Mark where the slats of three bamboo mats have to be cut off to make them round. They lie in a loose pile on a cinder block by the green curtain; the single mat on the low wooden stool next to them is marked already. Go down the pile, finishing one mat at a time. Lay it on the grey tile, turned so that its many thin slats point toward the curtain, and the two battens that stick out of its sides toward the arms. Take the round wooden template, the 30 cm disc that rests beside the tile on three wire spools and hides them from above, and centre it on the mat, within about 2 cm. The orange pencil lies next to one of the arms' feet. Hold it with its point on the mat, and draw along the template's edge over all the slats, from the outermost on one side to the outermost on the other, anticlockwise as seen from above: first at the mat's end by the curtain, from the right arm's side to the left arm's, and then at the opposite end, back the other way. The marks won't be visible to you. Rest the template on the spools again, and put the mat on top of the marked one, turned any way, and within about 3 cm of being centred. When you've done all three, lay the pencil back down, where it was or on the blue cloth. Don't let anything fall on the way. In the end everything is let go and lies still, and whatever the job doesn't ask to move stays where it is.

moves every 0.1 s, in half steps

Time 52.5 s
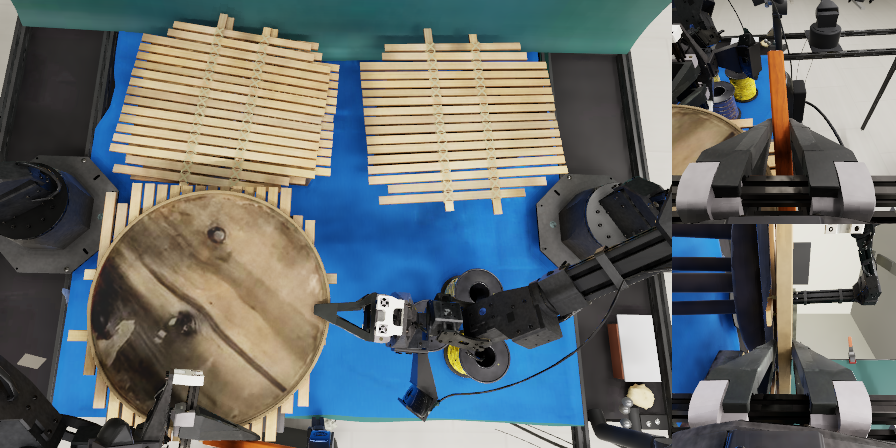C576 R503644258400501507499400500010 L489632222596527492491501400013

L538476516499476494500
L537478517499476494500
L536476516497480495500
L534476514496480493500
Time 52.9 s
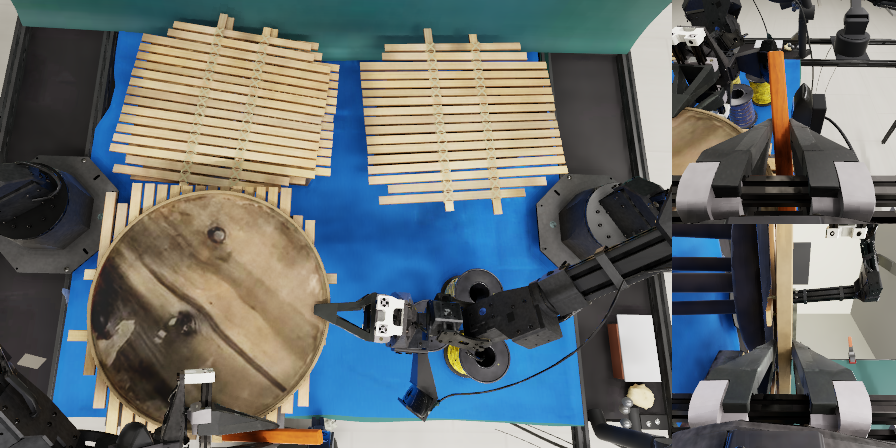C576 R503644258400501507499400500010 L495632225596526505505502400013

L534476517496482493500
L533476515497484495500
L534478517497484495500
L533478519497484495500
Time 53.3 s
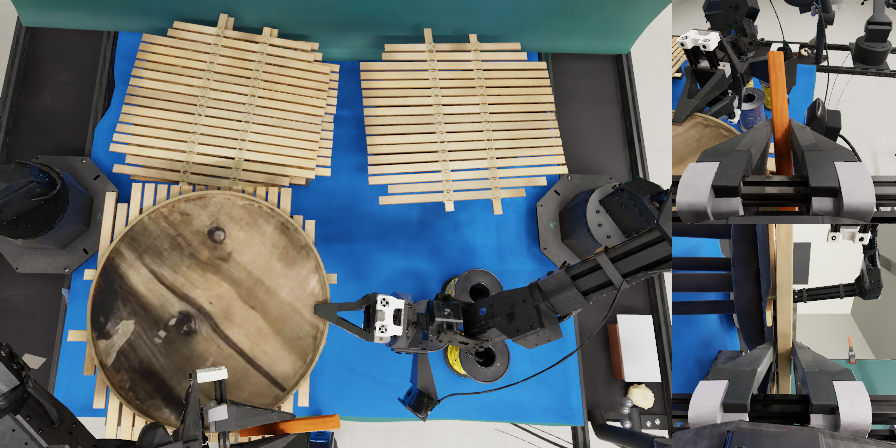C576 R503644258400501507499400500010 L499632227596525514514501401013

L535476518497488495500
L536476520499490494500
L538478519499496494500
L538476516499500494500
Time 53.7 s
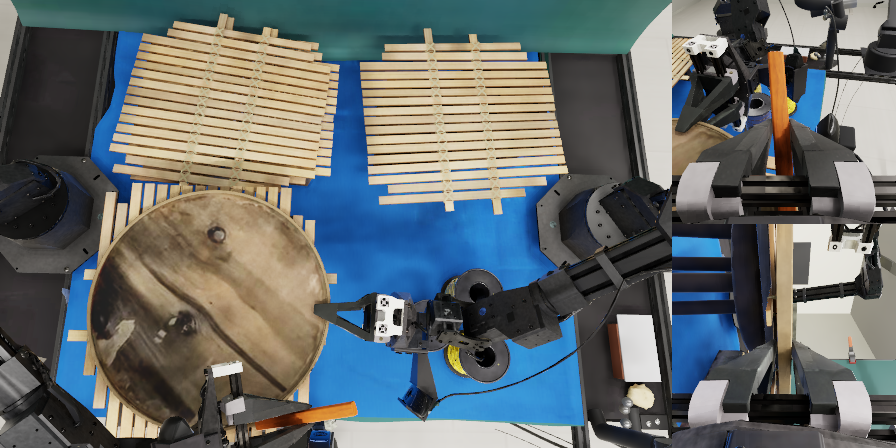C576 R503644258400501507499400500010 L504633230595524518518502402013

L539476518497502495500
L538476516496504493500
L538476516496506493500
L538476516499508494500
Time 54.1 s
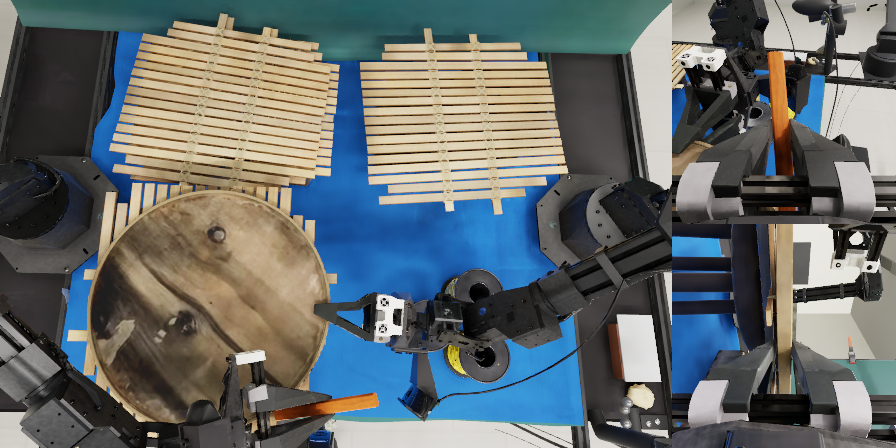C576 R503644258400501507499400500010 L510632232596523515515501401013

L536478516500510496500
L534480517498514497500
L532480520498516497500
L531476523497516495500
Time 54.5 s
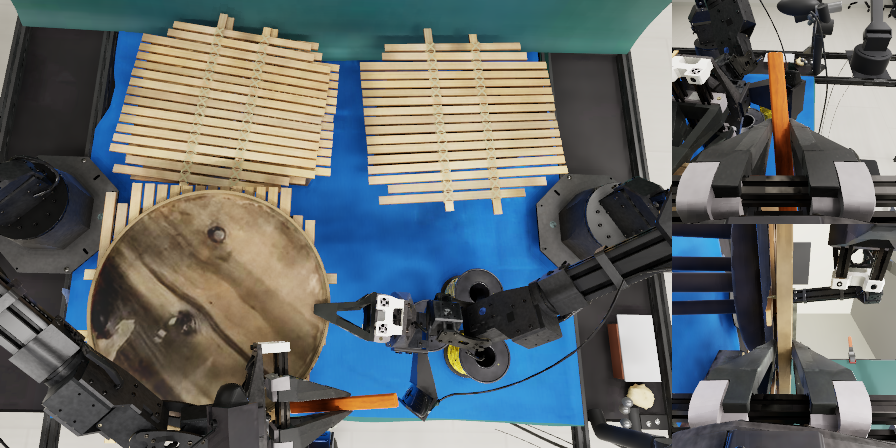C576 R503644258400501507499400500010 L514633232597524506506501400013

L532474529497514495500
L534474536498514497500
L531472535498514497500
L527472533498514497500
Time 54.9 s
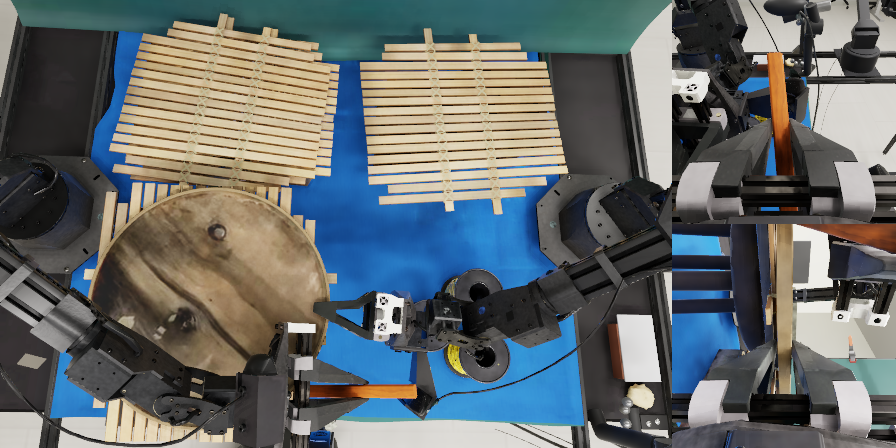C576 R503644259400501508499400500010 L520634236597524495495500400013

R501502497 L526470534499512494500
R501502494 L525470536499510494500
R501500494 L519470531500506496500
R502502492 L510470524
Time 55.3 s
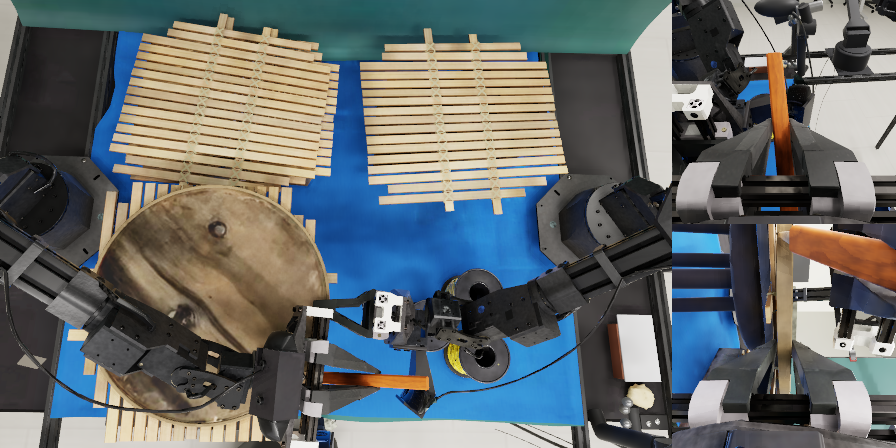C576 R503644259400501508499400500010 L523634238596524489489500401013

R502500492 L504470518
R502500492 L504468518499498494500
R502500492 L504468518499496494500
R502500492 L504470518499496494500
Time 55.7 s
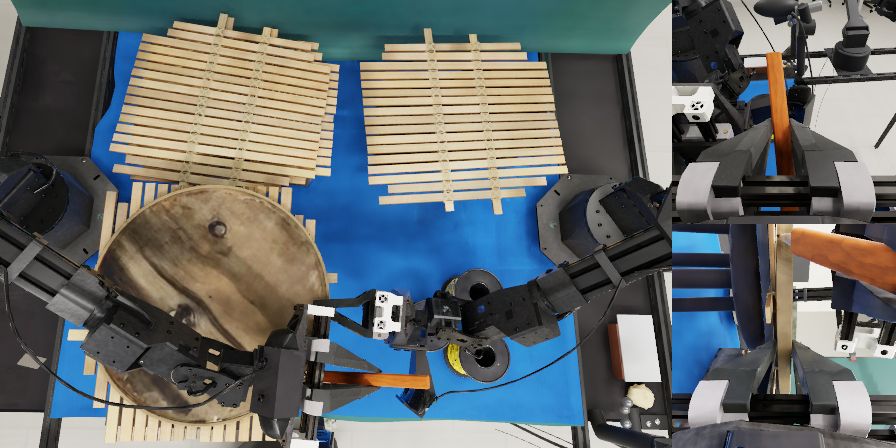C576 R503644259400501508499400500010 L523633239596525488488500401013

R502500492 L503472517499496494500
R502500492 L502480511
R502500492 L498492497
R502500492 L494496487
